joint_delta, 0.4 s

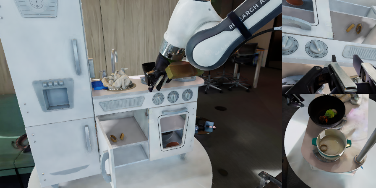R joints 14 -13 5 -141 -22 159 38, 544 186 472, 53 3 -85, 0 100 3, 35. Camera 1 543 669, 83 -45 -32, -48 -87 -3

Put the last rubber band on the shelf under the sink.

R541455401642655174273499
